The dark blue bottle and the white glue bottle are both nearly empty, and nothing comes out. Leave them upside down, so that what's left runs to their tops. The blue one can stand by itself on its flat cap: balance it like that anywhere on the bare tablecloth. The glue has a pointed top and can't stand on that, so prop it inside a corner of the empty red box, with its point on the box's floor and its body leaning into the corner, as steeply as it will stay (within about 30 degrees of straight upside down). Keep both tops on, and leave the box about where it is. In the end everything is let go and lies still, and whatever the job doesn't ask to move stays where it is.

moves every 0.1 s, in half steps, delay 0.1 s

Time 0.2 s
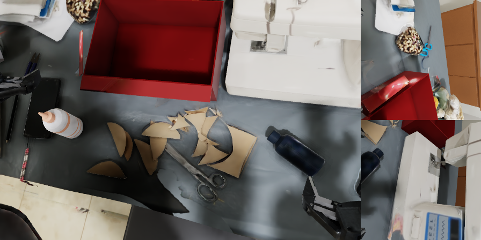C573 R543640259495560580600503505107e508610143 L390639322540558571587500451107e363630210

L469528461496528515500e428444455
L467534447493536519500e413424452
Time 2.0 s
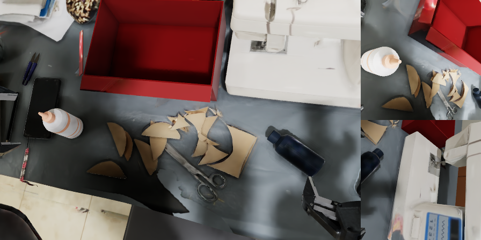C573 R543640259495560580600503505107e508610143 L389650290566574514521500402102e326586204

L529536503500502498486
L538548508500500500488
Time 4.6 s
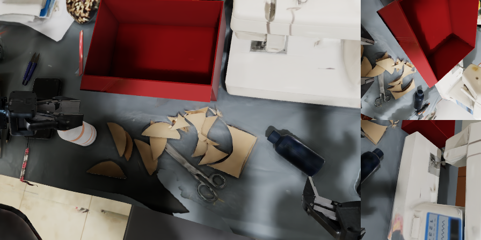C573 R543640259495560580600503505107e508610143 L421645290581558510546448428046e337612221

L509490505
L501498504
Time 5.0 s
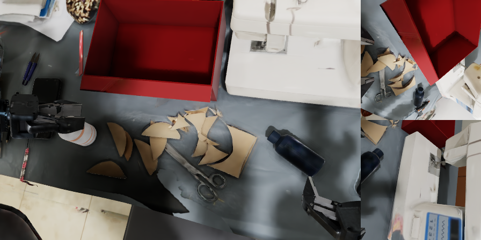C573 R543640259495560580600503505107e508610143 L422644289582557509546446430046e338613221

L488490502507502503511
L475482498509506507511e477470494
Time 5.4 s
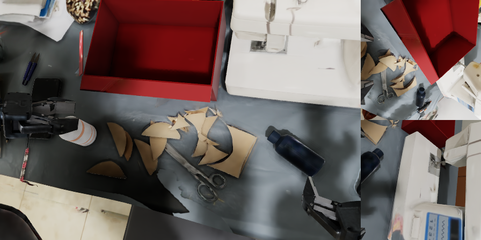C573 R543640259495560580600503505107e508610143 L420642289581558510545449427054e335610220

L447500485529516515523
L454524479527516516513
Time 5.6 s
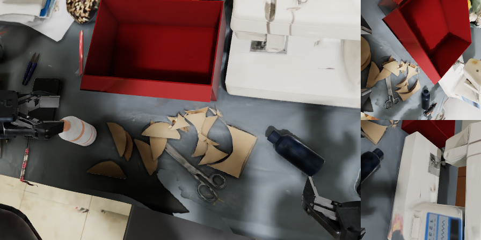C573 R543640259495560580600503505107e508610143 L413639290578561513543463418075e331603215

L459536474525516514516
L463534474522514511510
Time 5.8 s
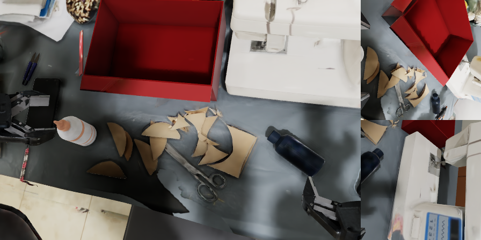C573 R543640259495560580600503505107e508610143 L409641289576563516541472413083e330599211

L476524478511508506506
L479522485509506507510
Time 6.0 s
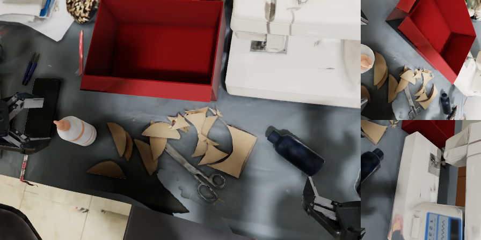C573 R543640259495560580600503505107e508610143 L405645287574565517537482409093e329594204

L480518491513508506509
L482518489511506506507
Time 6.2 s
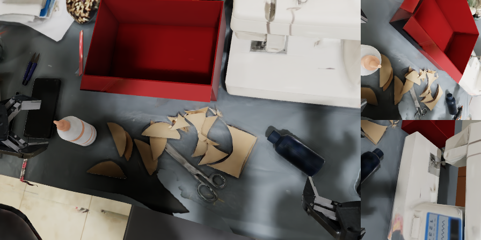C573 R543640259495560580600503505107e508610143 L403646287573566518536486408095e329592202

L484516488507504505500
L488512492507504503500
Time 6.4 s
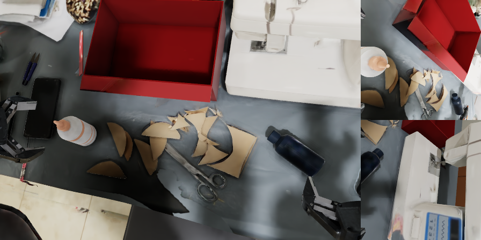C573 R543640259495560580600503505107e508610143 L401648286572567520533492406102e329590199

L493506495
L497506494502502502500
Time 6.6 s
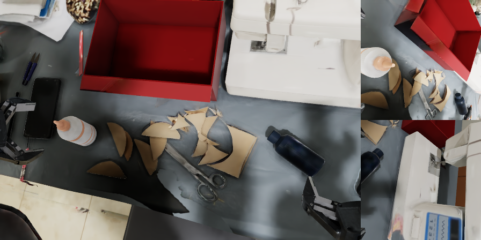C573 R543640259495560580600503505107e508610143 L400649285571567521532495406102e329590198

L495506495504504501500
L493506495504504501500
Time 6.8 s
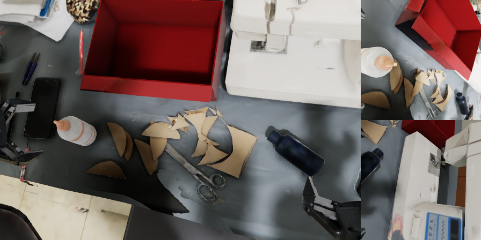C573 R543640259495560580600503505107e508610143 L399649285571568521532496405102e329589198

L491508495504502501500
L493508495504502501500
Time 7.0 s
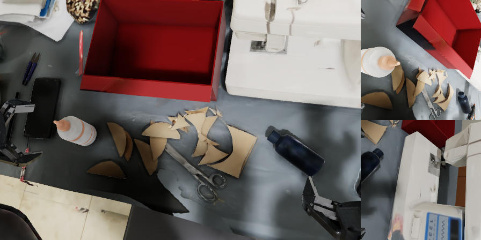C573 R543640259495560580600503505107e508610143 L398650285571568521530498405102e330589197

L497506496
L500502498
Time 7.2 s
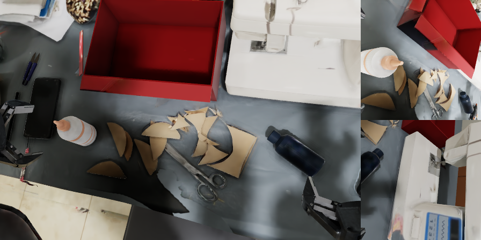C573 R543640259495560580600503505107e508610143 L398651284570568522530500405102e330588196

hold
hold
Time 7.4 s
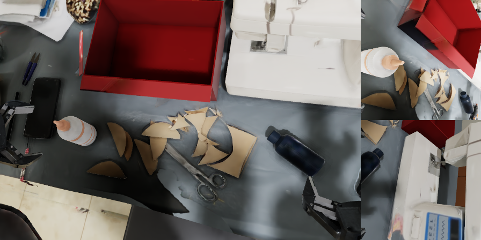C573 R543640259495560580600503505107e508610143 L398651284570568522530500405102e330588196

L521516503502502500494
L539534506502502500494
L550542508500502500482
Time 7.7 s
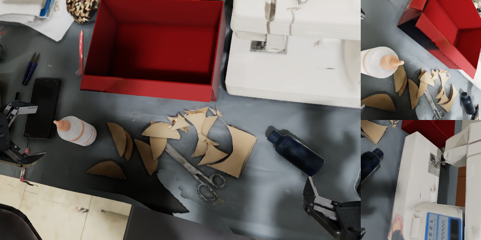C573 R543640259495560580600503505107e508610143 L400653285570568522530500405100e329589198

L548544510500502500486
L542534509500502500481
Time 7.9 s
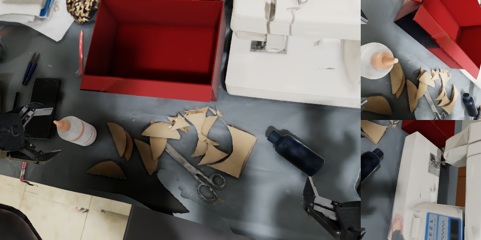C573 R543640259495560580600503505107e508610143 L403657285570568522530500405093e329591201

L534528509500502500489
L519514505500502500464
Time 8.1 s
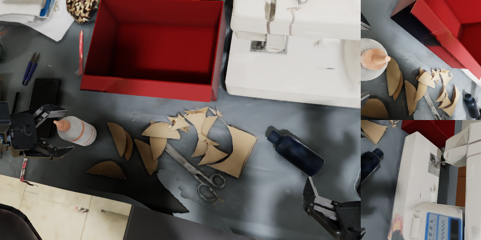C573 R543640259495560580600503505107e508610143 L408661286570568522529500404079e328594206

L507504503500500500469
L500500502500500500479
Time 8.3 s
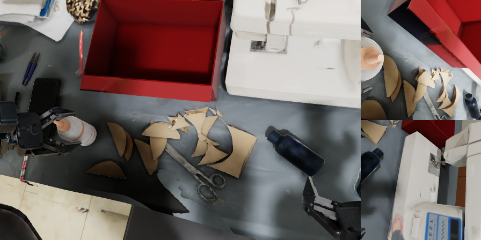C573 R543640259495560580600503505107e508610143 L410663287570568521529500404067e328595208

L500500500500500500491
L500500500500500500491
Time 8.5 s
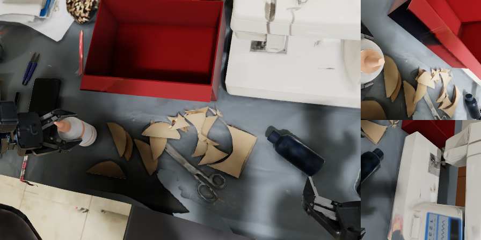C573 R543640259495560580600503505107e508610143 L410663287570568521529500404055e328595208

L500500500500500500491
L502488502498498498490
L506476501
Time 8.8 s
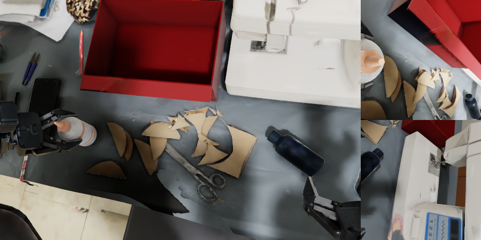C573 R543640259495560580600503505107e508610143 L410663287570568521529500404055e328595208

L521464503490492489490
L535458502481484483490
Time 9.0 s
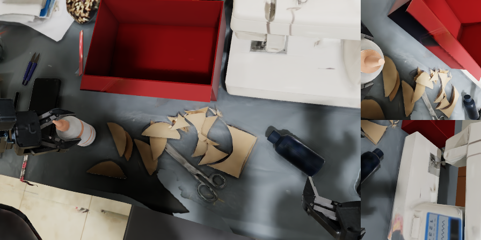C573 R543640259495560580600503505107e508610143 L410660287570568521531497405055e328595208

L542458507479480481490
L544456511481480481490
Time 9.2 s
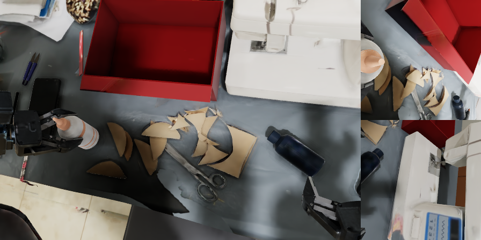C573 R543640259495560580600503505107e508610143 L414657286573566519537486408055e330598208

L544456511481480481490
L544456511478480479490
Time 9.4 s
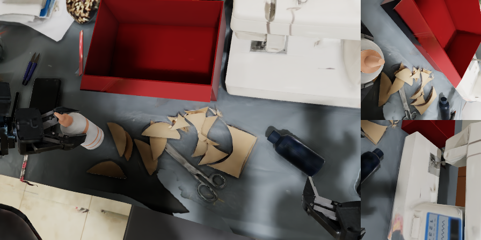C573 R543640259495560580600503505107e508610143 L418654286576563519543476413055e333603208

L544456511478480479490
L543456513480480479490
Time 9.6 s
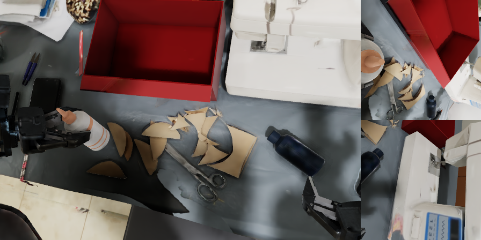C573 R543640259495560580600503505107e508610143 L421651286578560519546467417055e335607208

L543454513480480479490
L543456513479478481490
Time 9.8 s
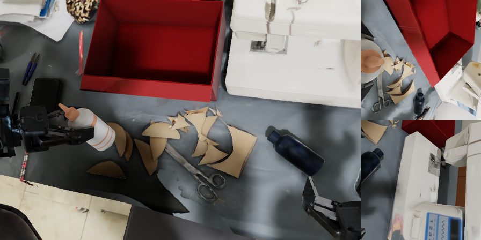C573 R543640259495560580600503505107e508610143 L426647286581556520550454426055e343615209

L541456515481478481490
L541454517480478479490e566550519
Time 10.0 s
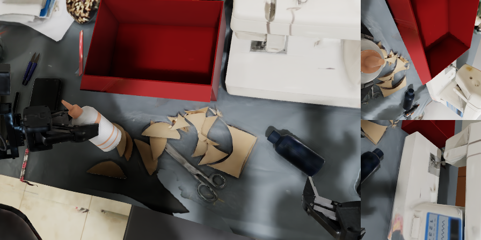C573 R543640259495560580600503505107e508610143 L429645286582554520552447433055e349621210

L541456515478476477490e543530517
L537464512476478480490
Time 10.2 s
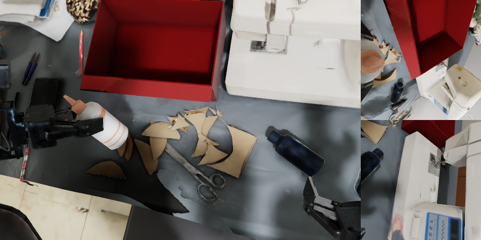C573 R543640259495560580600503505107e508610143 L435639287584549524553436444055e357627212

L540464508476480478490
L542464507476480480490e487492494
